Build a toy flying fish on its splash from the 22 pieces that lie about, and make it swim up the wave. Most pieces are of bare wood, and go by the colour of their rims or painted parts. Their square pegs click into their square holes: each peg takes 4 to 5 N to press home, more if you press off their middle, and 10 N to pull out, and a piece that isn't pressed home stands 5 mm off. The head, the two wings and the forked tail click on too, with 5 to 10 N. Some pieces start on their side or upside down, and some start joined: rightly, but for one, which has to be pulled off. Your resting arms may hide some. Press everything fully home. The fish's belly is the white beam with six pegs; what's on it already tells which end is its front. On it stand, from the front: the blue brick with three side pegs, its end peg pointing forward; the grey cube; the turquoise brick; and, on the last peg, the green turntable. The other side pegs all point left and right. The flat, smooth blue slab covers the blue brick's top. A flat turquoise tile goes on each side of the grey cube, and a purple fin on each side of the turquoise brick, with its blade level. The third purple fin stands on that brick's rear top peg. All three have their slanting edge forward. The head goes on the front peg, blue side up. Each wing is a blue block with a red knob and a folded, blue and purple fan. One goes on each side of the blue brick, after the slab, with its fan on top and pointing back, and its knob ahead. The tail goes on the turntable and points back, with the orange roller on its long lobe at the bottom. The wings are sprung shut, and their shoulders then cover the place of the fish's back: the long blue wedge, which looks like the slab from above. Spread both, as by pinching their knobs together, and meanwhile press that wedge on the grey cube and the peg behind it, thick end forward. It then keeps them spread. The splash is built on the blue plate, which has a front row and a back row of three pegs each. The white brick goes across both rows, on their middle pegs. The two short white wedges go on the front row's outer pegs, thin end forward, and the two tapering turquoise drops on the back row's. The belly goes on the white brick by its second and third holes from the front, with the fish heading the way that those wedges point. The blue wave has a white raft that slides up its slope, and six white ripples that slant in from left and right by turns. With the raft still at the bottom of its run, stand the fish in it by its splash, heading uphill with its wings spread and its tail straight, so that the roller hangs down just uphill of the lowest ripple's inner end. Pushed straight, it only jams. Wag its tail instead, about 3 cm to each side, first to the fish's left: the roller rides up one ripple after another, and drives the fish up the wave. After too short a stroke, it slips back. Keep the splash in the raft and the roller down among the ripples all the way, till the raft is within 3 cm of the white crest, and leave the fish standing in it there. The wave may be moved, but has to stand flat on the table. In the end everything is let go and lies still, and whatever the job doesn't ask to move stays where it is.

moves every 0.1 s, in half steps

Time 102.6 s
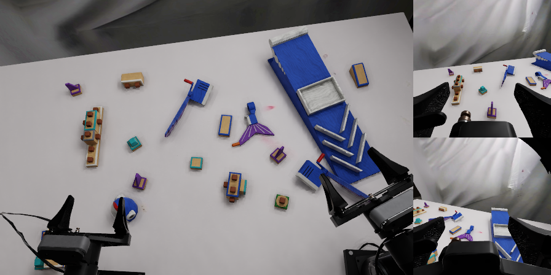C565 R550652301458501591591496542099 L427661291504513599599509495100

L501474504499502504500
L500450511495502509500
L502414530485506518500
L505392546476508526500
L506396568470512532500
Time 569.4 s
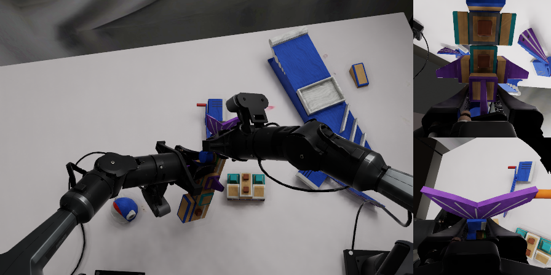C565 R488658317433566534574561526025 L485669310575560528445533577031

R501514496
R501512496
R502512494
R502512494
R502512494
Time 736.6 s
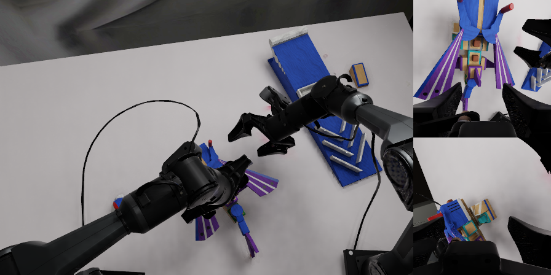C565 R505686327425565488567574490099 L494668294519596520575473560062

L461488520480462472537
L461488520480460472518
L463488521480462472506
L463486521481462470500
L465486522481462470500
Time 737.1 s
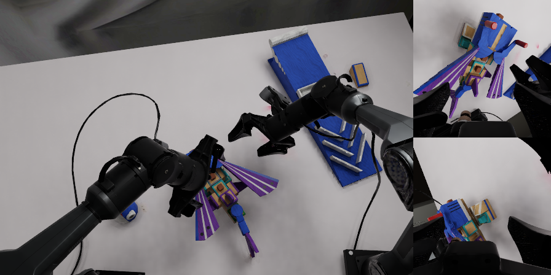C565 R505686327425565488567574490099 L484667300532593515546471584099

L465486522481464470500
R497482490504494495460 L465486522483464471500
R495462479508490490460 L465484522483464471500
R489444464516484480468 L465484522483464471500
R488436456520480473487 L467484522483464471500
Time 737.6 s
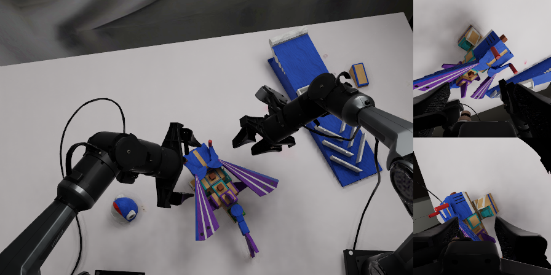C565 R503680323430571487571570498054 L476665306545588514516476596099

R492456470516486478500 L479486512488476479500
R494468470516486478500 L479486512488476479500
R493472466517484474500 L474486514485472476500
R489474458523480470500 L468484518483466471500
R489478454526478469500 L466484518481466470500
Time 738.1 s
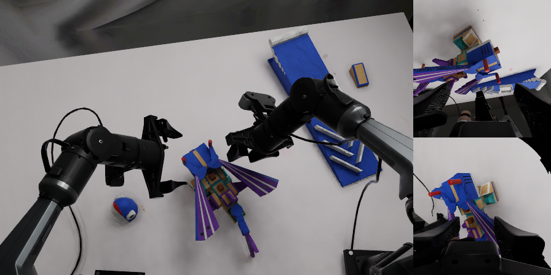C565 R501673313446583487581556517052 L469664312554582519489485598099

R488486456526478467500 L466484518481466470500
R489488458526480467500 L466484518482466468500
R489492460526480469500 L476486513484472473500
R489494460526480469500 L484488509486478478500
R487502459528480469500 L496490501492490487500
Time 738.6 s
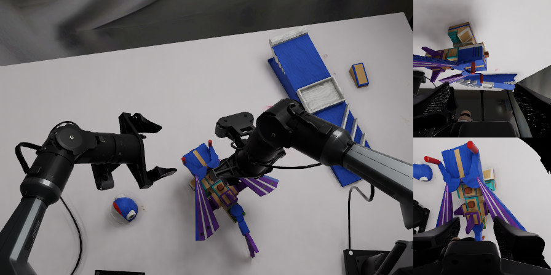C565 R498672301468594493586532540052 L462662317561575525466496594099

R486510461528480469500 L501492496493496489500
R488518468526484473500 L505496493494500492500
R488524479522488480500 L507496492496500494500
R488528487517490483500 L507496492496502494500
R491530490514492486500 L507496492496502494500
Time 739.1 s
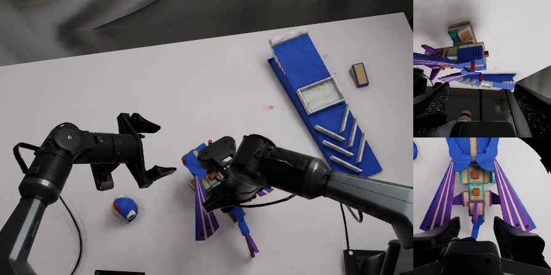C565 R496676293484599503583512554052 L462662317561575525465497594099

R493526495510494489500 L506496494496502494500
R494522498509498493500 L506496494496502494500
R494522500506498494500 L507496492496502494500
R494524500506498494500 L507496492496502494500
R491524501506498494500 L506496494496502494500
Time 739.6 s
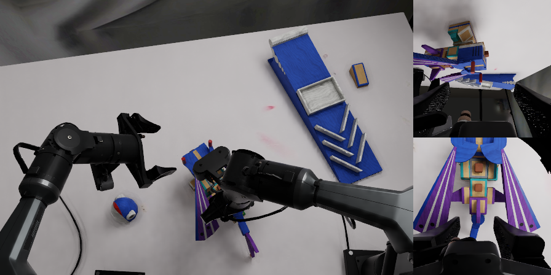C565 R496678290489599505582506557052 L462662317561575525465497594099

R491524501508498494500 L506494494496502494500
R490520503508498496500 L507494492496502494500
R492516506507498498500 L506496494496502494500
R491512507 L506496494498502495500
R490510509 L506496494498502495500
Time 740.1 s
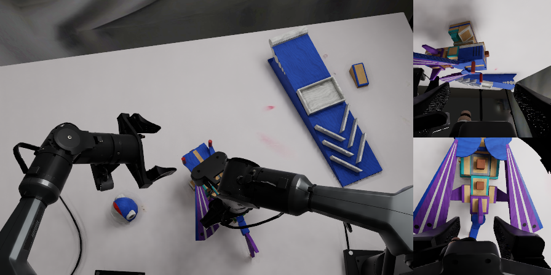C565 R496680289492599508581502558052 L462662316562575525465497594099

R490510509 L506496494496502494500
R490510509 L506494494496500494500
R490508509 L506494494498502495500
R490508509 L506496494498502495500
R494506506 L506496494498502495500
R494504506 L506494494498502495500
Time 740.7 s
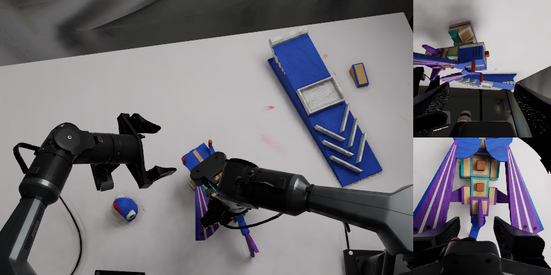C565 R496681290492599508581501558052 L462662316562575525465497594099

R494504504 L506494494498502495500
R494504504 L506496494498502495500
R494504506 L506494494498502495500
R495504507 L506494494498502495500
R495504507 L506496494498502495500
R495504507 L506496494498502495500
R495504507 L506494494498502495500
R495504507 L506494494498502495500
R496504505 L506494494498502495500
R497504503 L506494494498502495500
L506494494498502495500
L506496496
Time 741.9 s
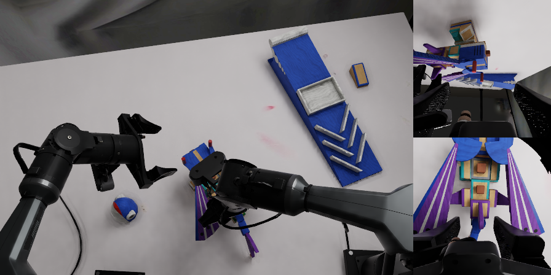C565 R495682290492599509581501559052 L462662316563574524465499594099

L503496497
hold
hold
hold
R500512500497502508500
R501526503497504514500
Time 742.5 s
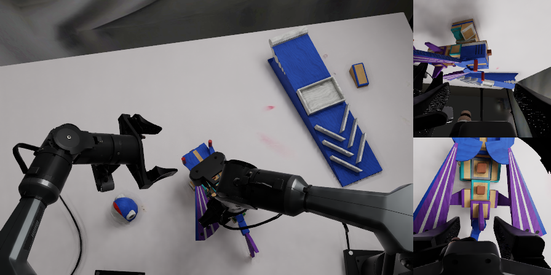C565 R495683290491599509581502558052 L462662316563574524465500594099

R499534502497504514500
R495530502499502510500
R493518502497500508500
R493516502
R496520501
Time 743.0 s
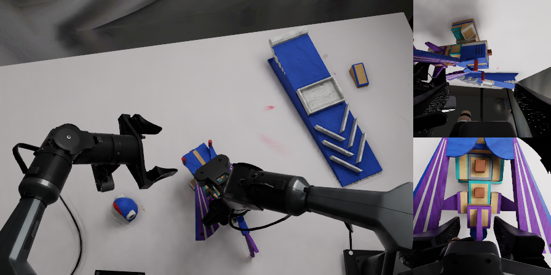C565 R495689291486599509582506557052 L462662316563574524466500594099

R498522499
R498516499
R498514499
R498514499
R500512500
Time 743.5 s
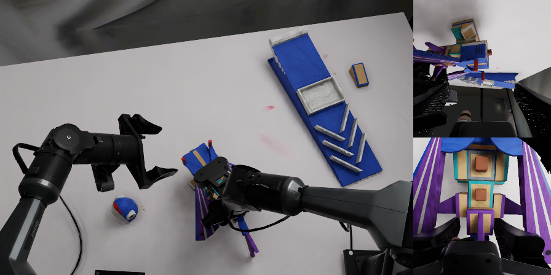C565 R494692291486599509582507557052 L462662316563574524466500594099

R500510500
R500510500
R500508500
R501506498
R503504499
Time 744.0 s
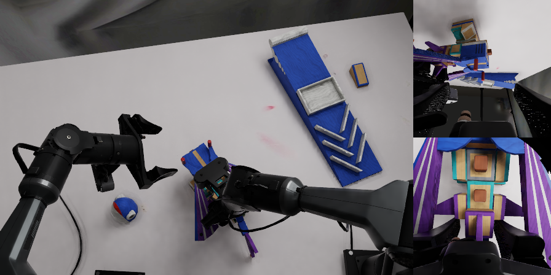C565 R494693291486599509582507557052 L462662316563574524466500594099

R503504499
R503504499
R503504499
R503504499
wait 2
R500502500500500500460
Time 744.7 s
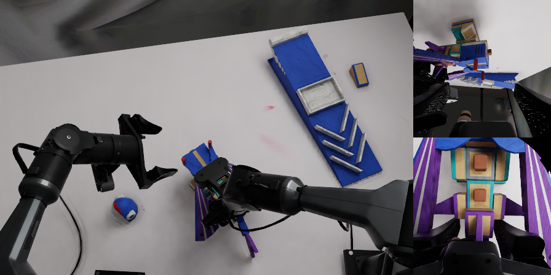C565 R494693291486599508582507557044 L462662316563574524466500594099

R500502500500500500460
R500502500500500500463
R498500499500500500470
R498502499500500500470
R498502499500500500470
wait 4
R498496499500500494490
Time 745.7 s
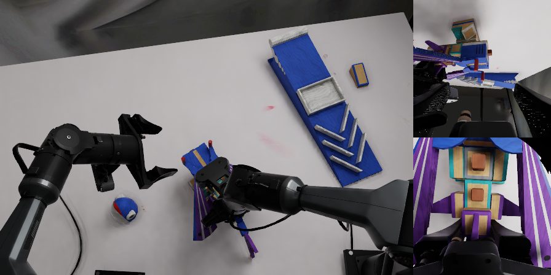C565 R494694291486599508582507557031 L462662316563574524466500594099

R496492501498500487490
R510492501498494487490
R527494501499488491490
R544498501500480494490
R559498500500474494490
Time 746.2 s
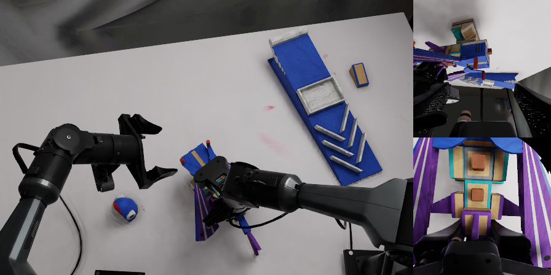C565 R496693292488599507578505562031 L462662316563574524466500594099

R573498498500472494490
R582496497500472494490
R589496500498472495490
R592496498498470495490
R594496499498468495490
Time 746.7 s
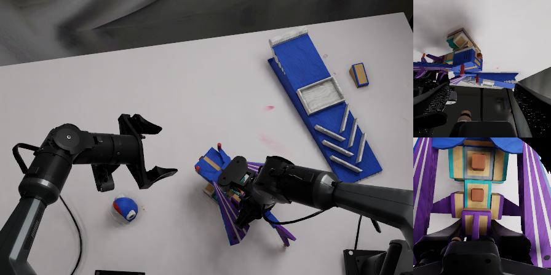C565 R510693293487599505563504578031 L462662316563574524466500594099

R594494499499466496490
R593494501499464496490
R593496501498464495490
R590496502498462495490
R589494501498462495490
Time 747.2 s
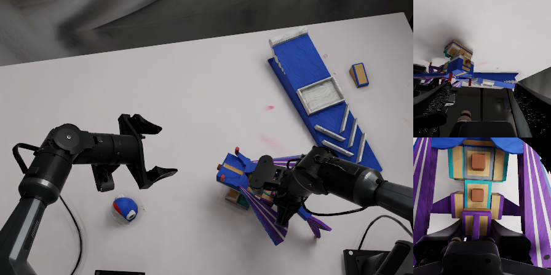C565 R527693296486599503542503591031 L462662316563574524466500594099

R585494500498462495490
R582494497497464497490
R556494492497474497490
R548494491497476497490
R547494493497478497490
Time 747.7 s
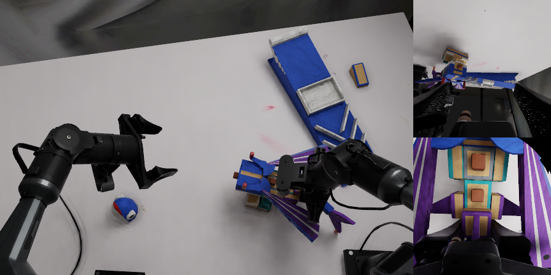C565 R539693298486599501524502597031 L462662316563574524466500594099

R544494490495480496490
R539492491496480499490
R536494489496482499490
R532494488496484499490
R527494488497486497490
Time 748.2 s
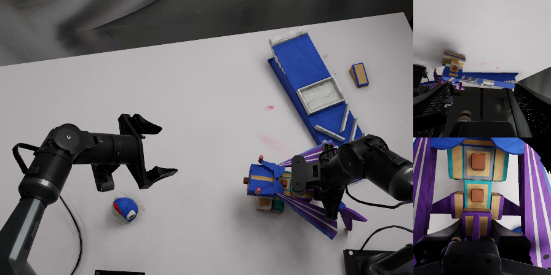C565 R544693299486599500513502599031 L462662316563574524466500594099

R523492489497488497490
R525492488494488498490
R525492488494488498490
R523492489496488499490
R515494488496490499490
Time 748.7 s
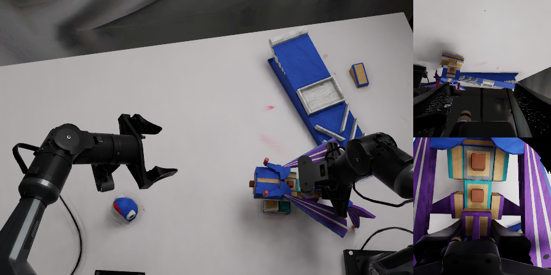C565 R548693299487599499507502600031 L462662316563574524466500594099

R511492487496494499490
R507492486
R507492486
R507492486
R507492486
R507492486
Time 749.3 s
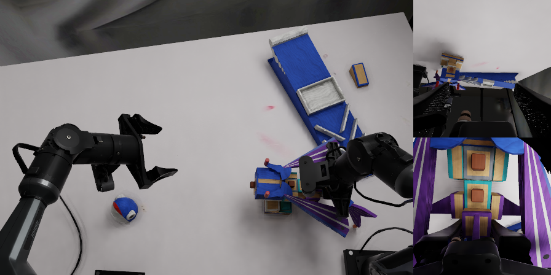C565 R549693299487599498505503600031 L462662316563574524466500594099

R507492486
R503492491
R501494498
R497496503
R496496505
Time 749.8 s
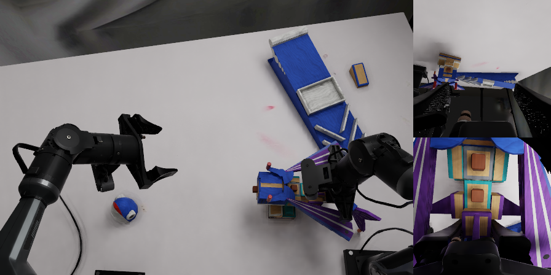C565 R550693297488599495504505600031 L462662316563574524466500594099

R496496505
R496494505
R496494505
R496496505
R496496505
R496496505
R496496505
R496496505507500498490
R495498502510500497490
R497500503507502498520
R497502503504502499520
R495500507504502501516
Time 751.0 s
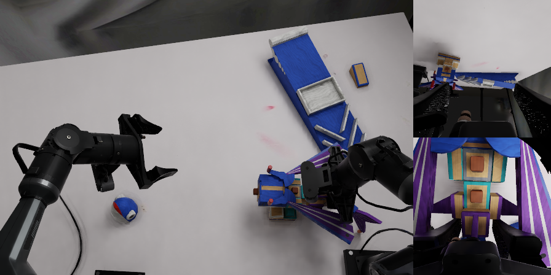C565 R550693296490599497504503600048 L462662316563574524466500594099

R497502508
R497502508
R497502508
R497502508
R498488506
R500472506
R502460507
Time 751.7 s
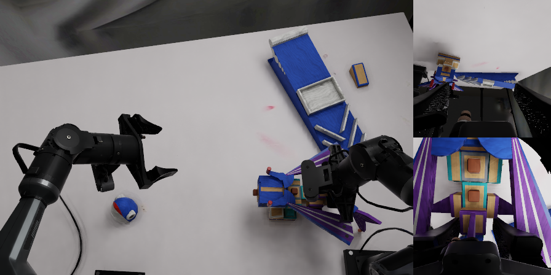C565 R550690297489599499504501600049 L462662316563574524466500594099

R502456505
R506456502
R508456501
R513462500504508499500
R516468502510514501500
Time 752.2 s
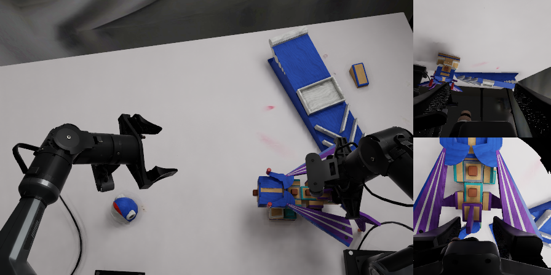C565 R550682297487599502505499600049 L462662316563574524466500594099

R526466509518526504500
R535462514521534507500
R543460523523538508500
R545462529523538508500
R547460536525538509500
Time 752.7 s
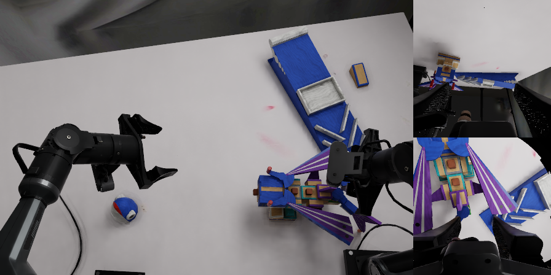C565 R558673301486597520528484595049 L462662316563574524466500594099

R546454544526538509500
R545448554530538511500
R546442563533538509500
R530458547523526506500
R532456547523524506500
